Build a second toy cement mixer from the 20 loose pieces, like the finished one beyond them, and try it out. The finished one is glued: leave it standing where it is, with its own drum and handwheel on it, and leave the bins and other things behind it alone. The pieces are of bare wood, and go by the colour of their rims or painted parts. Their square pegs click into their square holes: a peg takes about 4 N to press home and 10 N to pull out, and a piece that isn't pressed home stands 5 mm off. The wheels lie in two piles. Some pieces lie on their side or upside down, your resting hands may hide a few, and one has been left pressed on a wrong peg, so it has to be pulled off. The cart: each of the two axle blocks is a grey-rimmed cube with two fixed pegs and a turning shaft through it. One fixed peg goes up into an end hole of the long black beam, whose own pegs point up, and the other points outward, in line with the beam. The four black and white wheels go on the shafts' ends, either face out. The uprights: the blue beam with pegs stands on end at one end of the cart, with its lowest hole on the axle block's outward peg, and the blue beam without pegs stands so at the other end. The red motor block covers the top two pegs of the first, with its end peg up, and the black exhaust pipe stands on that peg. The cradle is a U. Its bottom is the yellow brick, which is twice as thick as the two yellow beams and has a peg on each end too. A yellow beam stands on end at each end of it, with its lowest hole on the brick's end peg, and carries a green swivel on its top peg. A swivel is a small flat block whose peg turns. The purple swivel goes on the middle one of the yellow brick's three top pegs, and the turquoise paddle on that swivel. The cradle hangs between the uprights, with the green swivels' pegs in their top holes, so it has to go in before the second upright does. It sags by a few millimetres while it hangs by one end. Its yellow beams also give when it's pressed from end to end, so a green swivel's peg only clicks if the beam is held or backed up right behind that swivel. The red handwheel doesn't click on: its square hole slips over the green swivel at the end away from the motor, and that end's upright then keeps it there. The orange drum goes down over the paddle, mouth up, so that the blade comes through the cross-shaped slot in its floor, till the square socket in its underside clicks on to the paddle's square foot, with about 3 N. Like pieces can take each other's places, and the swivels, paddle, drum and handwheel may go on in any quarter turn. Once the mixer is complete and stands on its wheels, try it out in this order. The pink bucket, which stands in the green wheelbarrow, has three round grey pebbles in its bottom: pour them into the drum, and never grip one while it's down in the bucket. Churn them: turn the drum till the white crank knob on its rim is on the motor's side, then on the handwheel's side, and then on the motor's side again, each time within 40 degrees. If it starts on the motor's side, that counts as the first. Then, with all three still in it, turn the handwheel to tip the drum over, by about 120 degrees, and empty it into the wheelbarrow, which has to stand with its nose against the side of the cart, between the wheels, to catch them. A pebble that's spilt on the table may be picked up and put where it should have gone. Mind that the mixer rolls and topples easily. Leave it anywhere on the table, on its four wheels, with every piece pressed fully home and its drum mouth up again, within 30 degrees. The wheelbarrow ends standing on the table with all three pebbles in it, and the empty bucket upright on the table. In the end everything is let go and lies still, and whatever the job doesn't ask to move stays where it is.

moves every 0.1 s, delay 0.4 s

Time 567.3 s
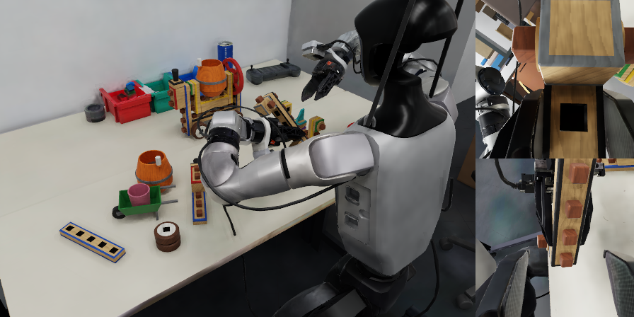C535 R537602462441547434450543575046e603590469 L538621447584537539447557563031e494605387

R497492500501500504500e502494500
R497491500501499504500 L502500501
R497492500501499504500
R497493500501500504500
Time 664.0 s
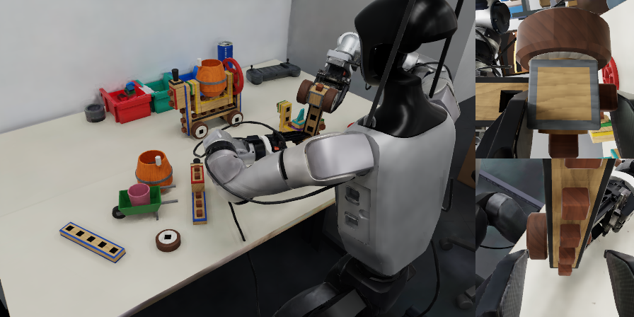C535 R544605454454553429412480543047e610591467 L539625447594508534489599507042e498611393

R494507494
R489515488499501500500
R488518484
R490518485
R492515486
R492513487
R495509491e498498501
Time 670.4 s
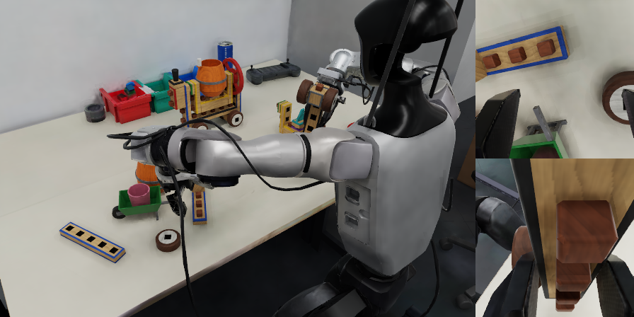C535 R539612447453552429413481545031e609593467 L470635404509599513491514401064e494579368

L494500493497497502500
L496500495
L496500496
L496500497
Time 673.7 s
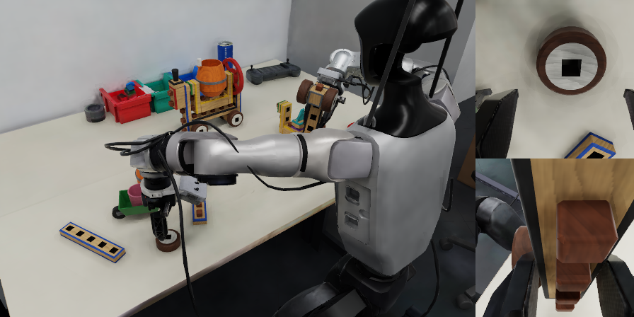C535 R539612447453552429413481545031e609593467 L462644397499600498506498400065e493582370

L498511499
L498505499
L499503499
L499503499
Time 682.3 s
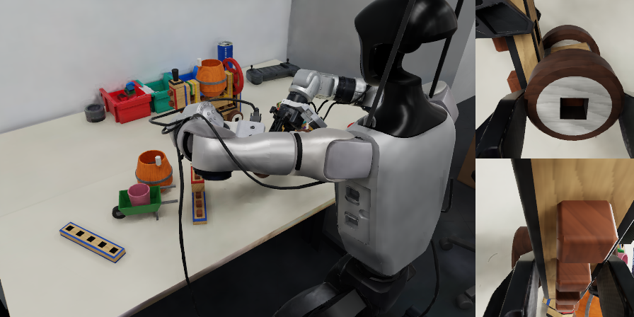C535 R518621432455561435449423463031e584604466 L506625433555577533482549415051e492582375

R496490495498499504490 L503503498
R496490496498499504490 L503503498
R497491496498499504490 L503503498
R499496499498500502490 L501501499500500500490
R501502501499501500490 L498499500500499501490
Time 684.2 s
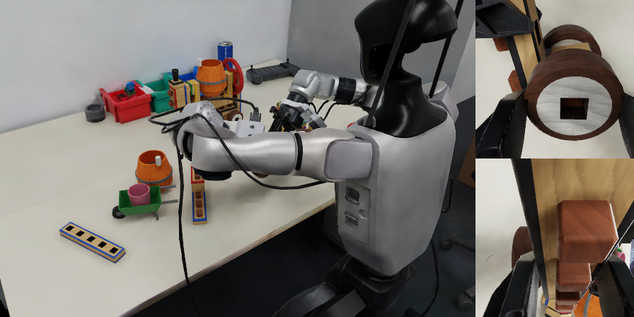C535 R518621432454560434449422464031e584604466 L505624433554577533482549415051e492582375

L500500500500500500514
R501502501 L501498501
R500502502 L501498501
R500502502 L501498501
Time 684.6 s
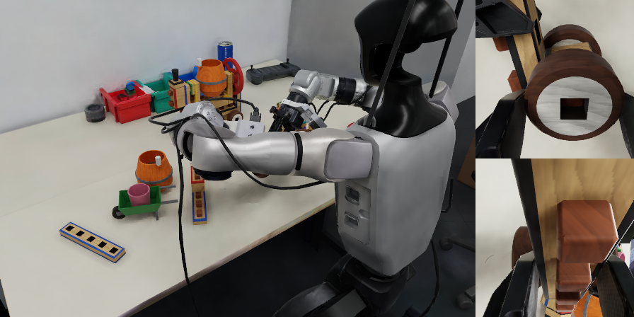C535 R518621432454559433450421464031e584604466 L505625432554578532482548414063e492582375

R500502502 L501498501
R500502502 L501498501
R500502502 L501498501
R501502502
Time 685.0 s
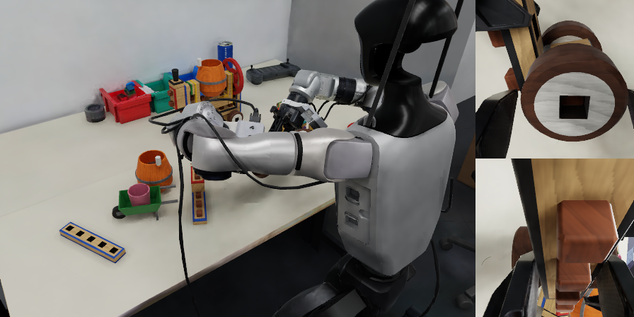C535 R518620431454559433451421464031e584604466 L505625432554578533482548414065e492582375

R501502502
R501502502
R500502503
R500503503
R500503503
R501502502
R501502502
R501502502
R500502503
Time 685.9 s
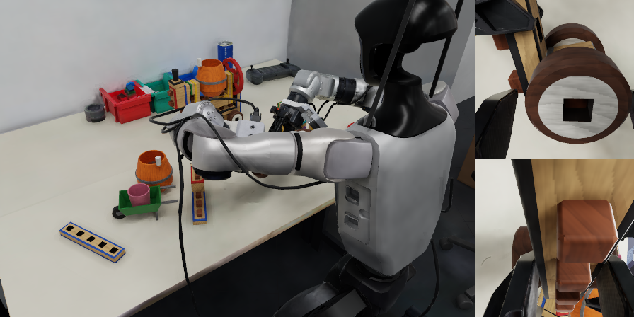C535 R518620431454559433451421464031e584604466 L505624433554577533482549414065e492582375

R500503503
R501503503
R501502503
R501502502
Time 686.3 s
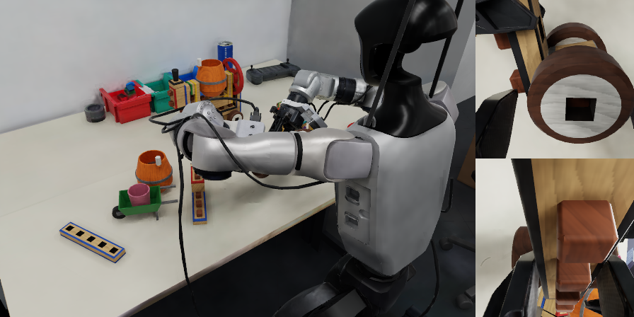C535 R518620431454559433451421464031e584604466 L505624433554577533482549414065e492582375

R501502502
R501502502
R501502503
R501502503
R501502503
R501502503
R501502503
R501502503
R500502502
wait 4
R502500500505494503490 L496495497
R504499500509489506490 L492490495
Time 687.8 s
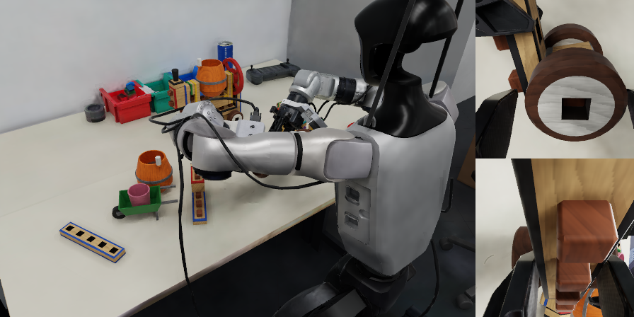C535 R518621432454559434450421464031e584604466 L505624433554577533482549414065e492582375

R506500501516482510490 L488483492
R507500501520478512490 L485480491
R508499502523475514490 L488484493
R509499503524474515490 L492490495
R509499503524474515490 L496496497
R508498502524474515490 L497499498
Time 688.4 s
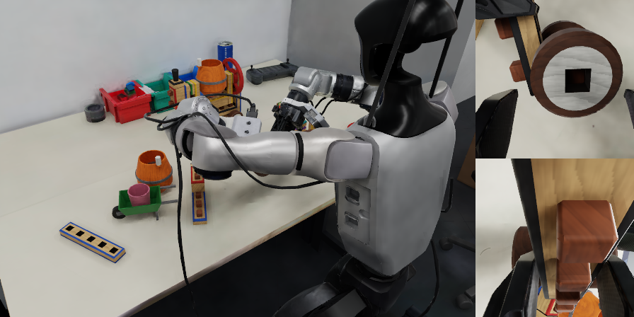C535 R521621432460565435465424445031e581601466 L502620430554578533482548414065e492581374

R508499503524474515490 L499500499
R508499503524473515490
R508507504525473515490
R509519508528475515490
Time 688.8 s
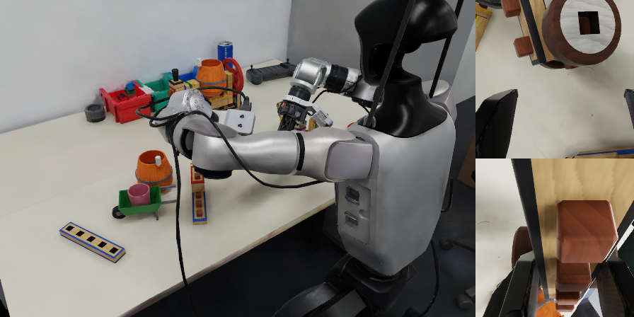C535 R525621432467576444500440420031e577597465 L500617429554577533482549415065e492580374

R508539505525475514490
R505545507524476515490
R500542509522481515490
R499536507519484513490
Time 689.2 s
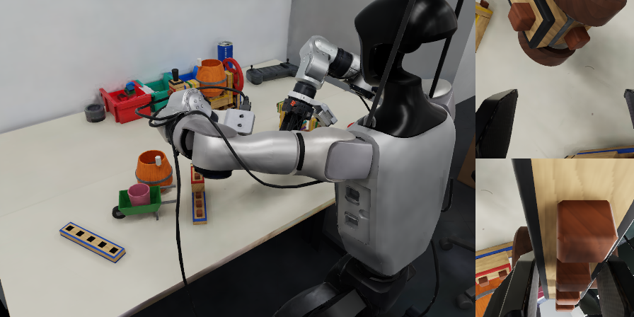C535 R528622432469582453533463413031e576593466 L500617429554577533482549415065e492580373

R499523502511490508490e512492505
R499512501505495504490
R498504499502498502490
R498502501
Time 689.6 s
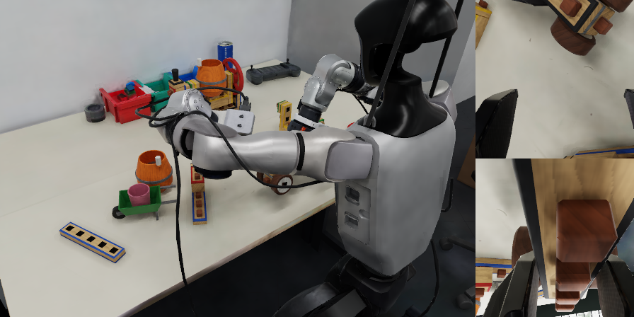C535 R532638434466588466560493421031e582598467 L500617429554577533482549415065e492580373

R498500502
R498500503
R498500502
R498500502
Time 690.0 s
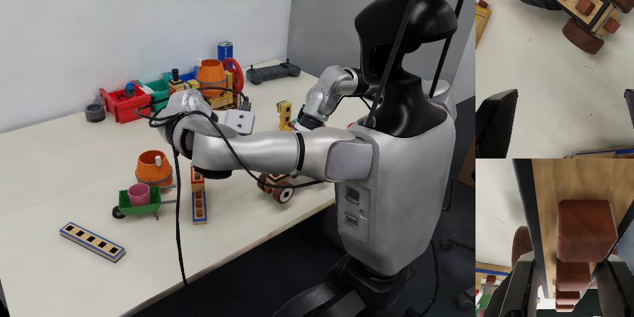C535 R532641434466588468565497424031e584596468 L500617429554577533482549415065e492580373

R498500502
R498500503
R498500503
R497500503
R497500503
R497500503
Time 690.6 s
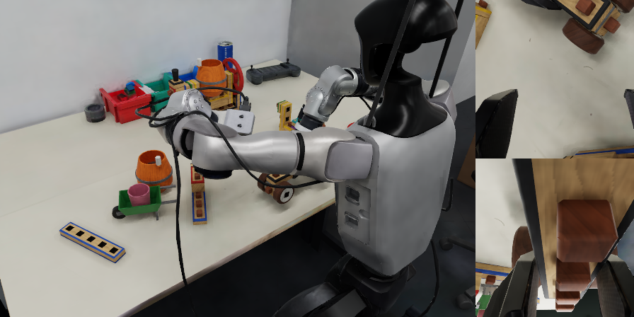C535 R532641434466588468564497424031e584596468 L500617429554577533482549415065e492580373

R497500503
R498500503
R498500503
R497500503
R497500503
R497500503
R497500503
R497500503
R498500502
R498501502
R499500501
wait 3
R500508500
R500514500
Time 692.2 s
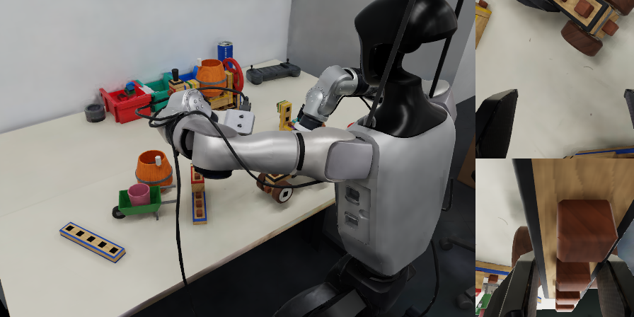C535 R532641435466588469564498424031e584596468 L500617429554577533482549415065e492580373

R500518500
R500516501
R500513502
R500510502
R499506501
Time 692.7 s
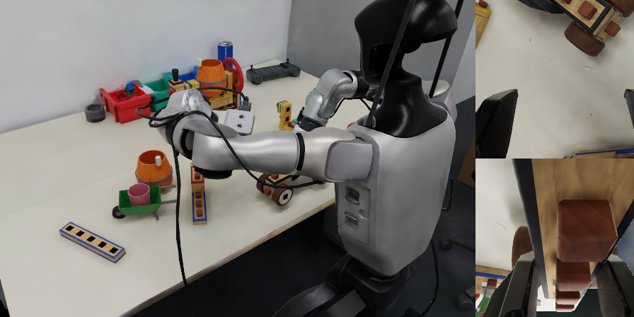C535 R532644434466588468565498424031e584597468 L500617429554577533482549415065e492580373

R501505502e500494501
R502504503e501495501
R503504502
R503504502
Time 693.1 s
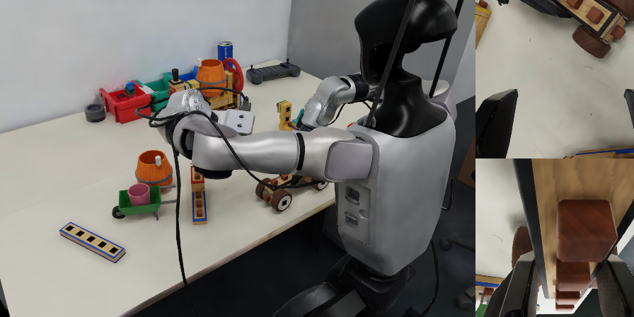C535 R531647434465588468565498424031e585596468 L500617429554577533482549415065e492580373

R503504502
R504504503
R504504503
R503504502
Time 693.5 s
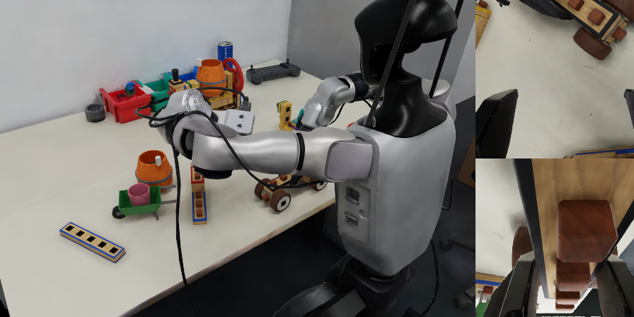C535 R531647434464588468566499425031e584595468 L500617429554577533482549415065e492580373

R503504502
R504504502
R503504502500501498515
R503504502500501498515
R503504502500501498513
R503502500
R503502500
R503502500
R502502500
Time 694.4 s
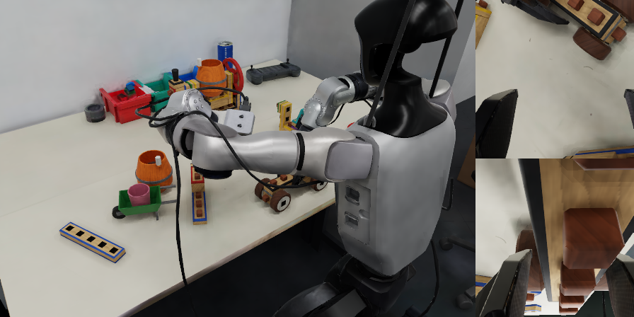C535 R531648435464588469565499424044e585595468 L500617429554577533482549415065e492580373

R502502500
R502502500
R502502500
R502502500
R502502500
R502501500
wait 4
R503494502 L486502491500500507500
R506487504 L473503482499500513500
R509479507 L454505470498500523500
R509474505e513473503 L444506463498500529500
R507480503e510474502 L436506458497500533500
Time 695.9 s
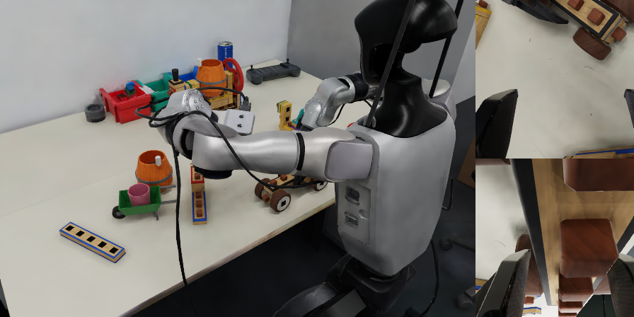C535 R532648435465589469564498423045e585595468 L500617429554578533482549415065e492580373

R506488499 L435507455496500534500
R504498496 L434509454495500534500
R501498498 L433510452495499534500
R499499499 L435518454496499533500
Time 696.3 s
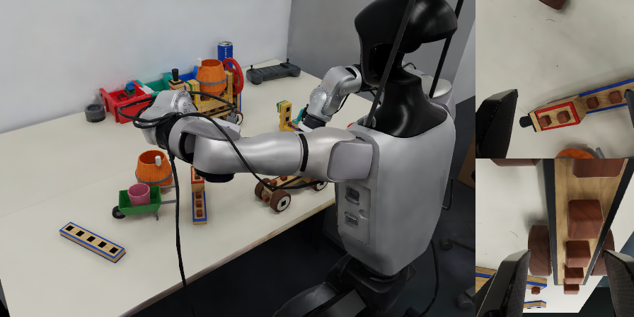C535 R534642439464589471563501423045e588590469 L485618419532589532471541414065e493579370

L435524456496499533500
Re500490499 L439532464497500532486e509505477
Re499489499 L445537474499503530486
L456533484501503524485
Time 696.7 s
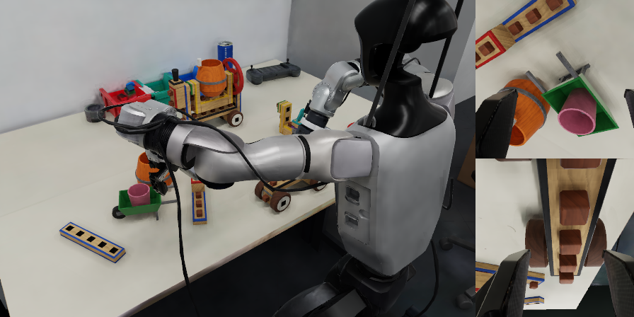C535 R536640438465589470564499423045e590585469 L463623402493596528459523412065e495580365

L461523491502503521493
L476512493500501513500
R499499501 L488507493499501507500
R499499501 L494499494498500503500
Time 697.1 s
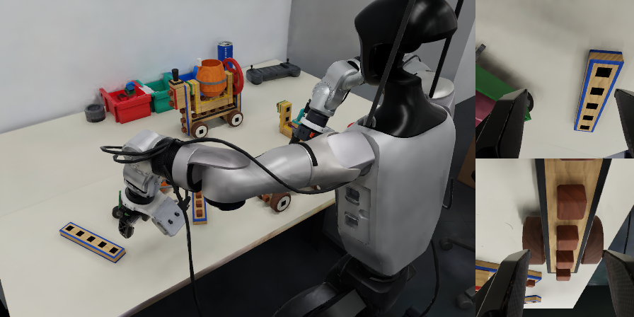C535 R536640437466589469565498424045e589584469 L449637390468592523455507411051e497583359

L497499494
L498500494497500501500
L499501493
L499501493
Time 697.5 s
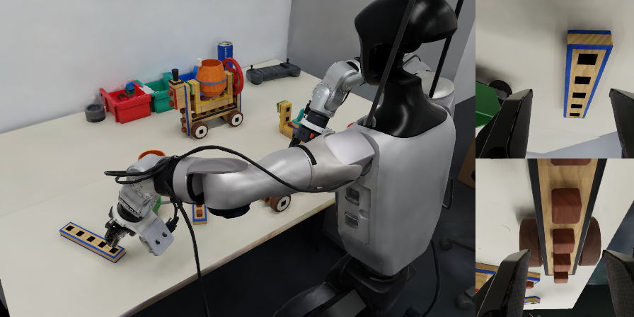C535 R536640437466589468565498424045e589583469 L442642390457586527453504412047e497585358

L499501494
L498501494
L498500494
L498500494
L498500494
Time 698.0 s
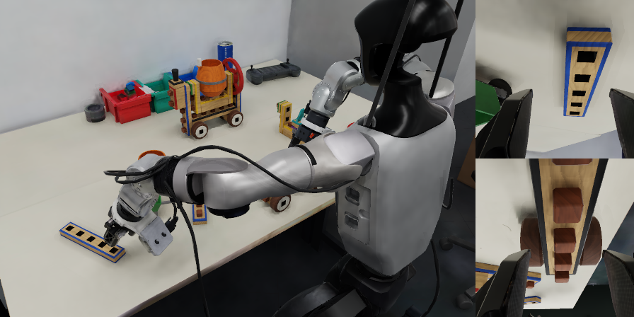C535 R536640437466588469565498424045e589583469 L442642390456586527453503412047e497585358

L498500494
L498500494
L499500495
L499500496
L499500497
L499500498
hold
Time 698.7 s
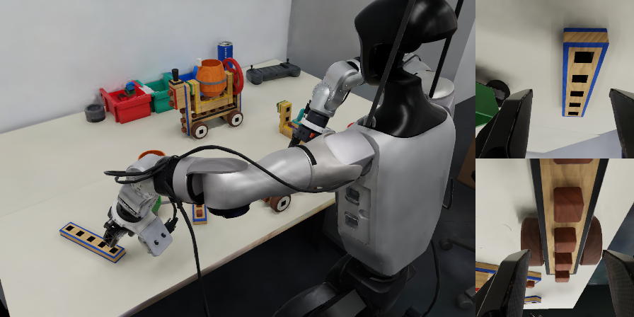C535 R536640437466588469565498424045e589583469 L442642389456586526453502412047e497585358

hold
hold
hold
L494509500500499501500
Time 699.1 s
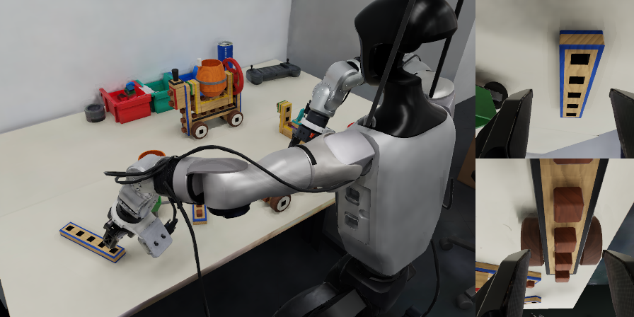C535 R536640437466588469565498424045e589583469 L441642388456586525453501412047e497586358

L488518500500498502500
L485524502
L485523501
L488520501
L490519499
L494512499
L497506499
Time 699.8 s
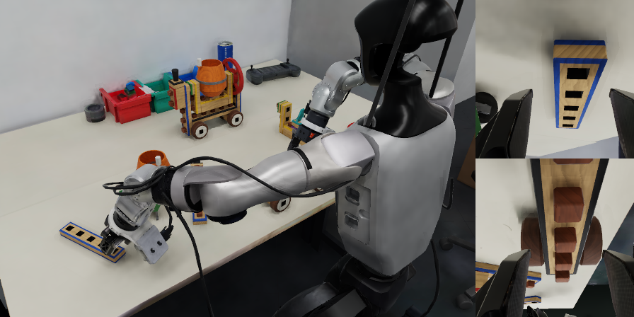C535 R536640437466588469565498424045e589583469 L438648390455585525454502411047e495591361

hold
L501501502
L501501503
L501501502
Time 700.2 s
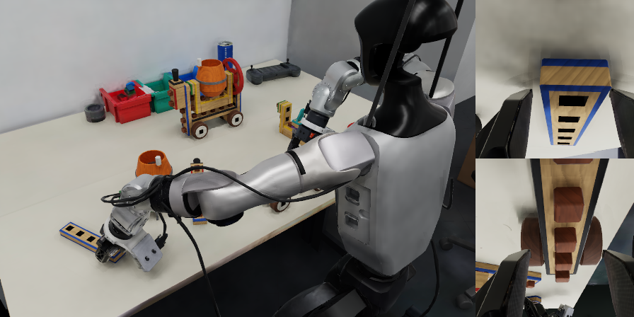C535 R536640437466588469565498424045e589583469 L435653389453585523455500411047e494596365

L501501502
L501501502
L501501502
L501501502
L501501502
L501502501
L502502501
L502501502
L501501502
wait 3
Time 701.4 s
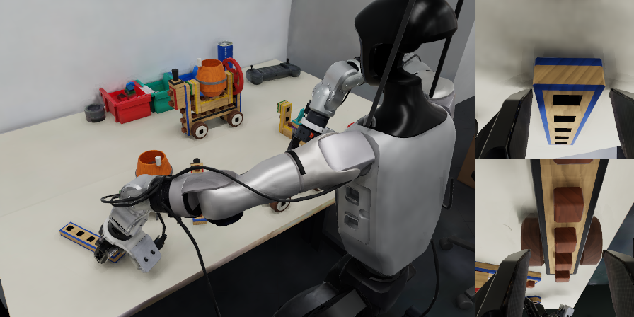C535 R536640437466588469565498424045e589583469 L435653389453585523455500411047e494596365

L502501501
hold
hold
hold
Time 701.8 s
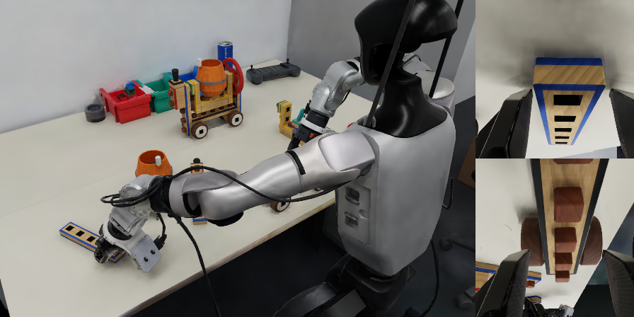C535 R536640437466588469565498424045e589583469 L435653390453585524455500411047e494596365

hold
hold
L499499500501500501460
L499499500501500501460
L500499501501500501467
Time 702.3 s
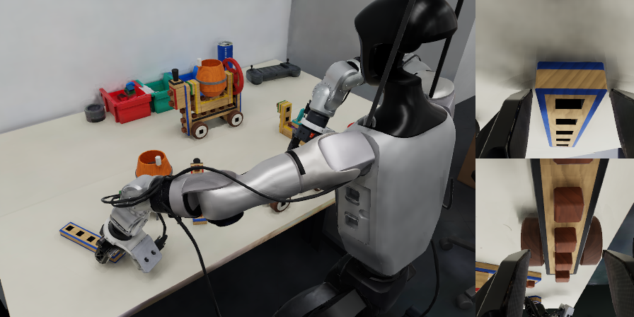C535 R536640437466588469565498424045e589583469 L435654390454586524454500411047e494596365

L500499501500500500470
L500499501500500500470
L499500501500500500470
L500500500
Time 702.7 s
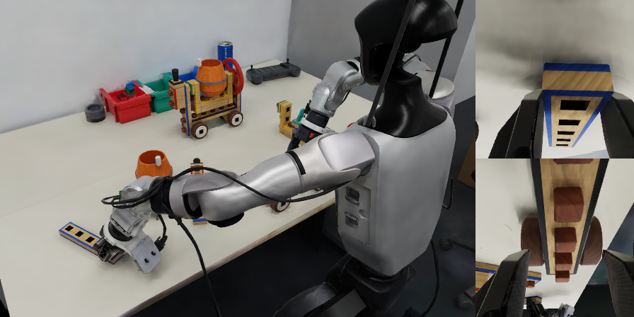C535 R536640437466588469565498424045e589583469 L435654389453585524455500411031e494596365

L500500500
hold
hold
hold
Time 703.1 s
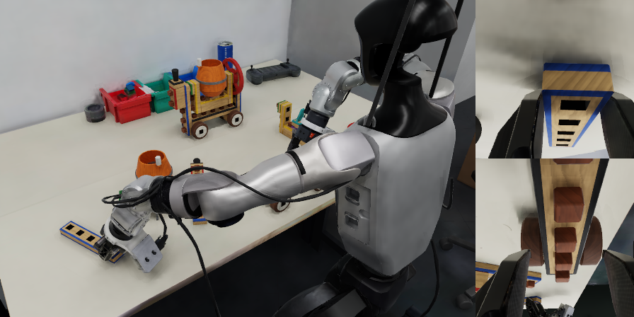C535 R536640437466588469565498424045e589583469 L435653390453585524454500411031e494596364

R496496497495504501500 L499486501
R492492493490508502500 L500473503501499500490
R487485488482513503500 L507463518506498497490
R484481484477517504500 L513461532511497494490
R481478483473520504500 L520459547516497491490
R479476482471521504500 L523456553519497490490
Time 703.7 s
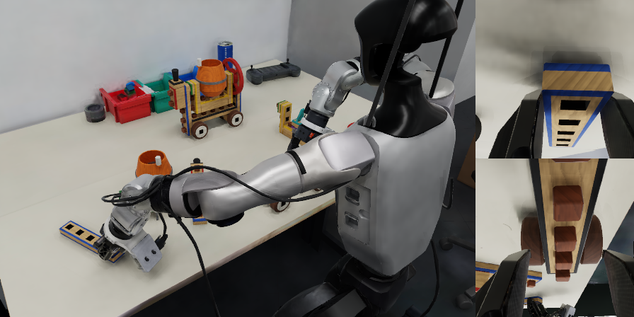C535 R535639436464587466562495422045e590584469 L435650389453585523455499411031e494594364

R480475486470522503500 L525454556520496490490
R482475488470522502500 L526452558521496489490
R484475494470522501500 L530454560521496487490
R486476499470522499500 L534457562522496484490
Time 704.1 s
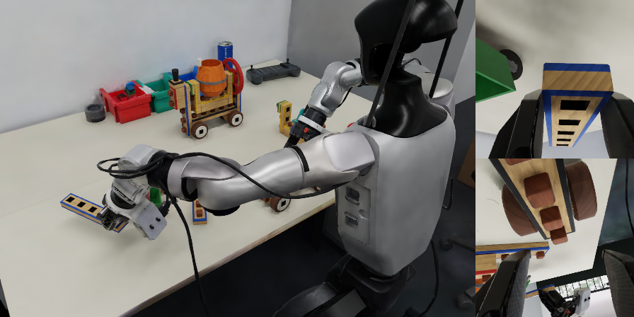C535 R530634431454576454547477415045e591587470 L438637399456584531459512410031e494589364

R489477506469522497500 L541466561521496480490
R491478509469521495500 L544471561522495477490
R494480512469520494500 L544480553519496476490
R496481513469520493500 L541486544516497477490
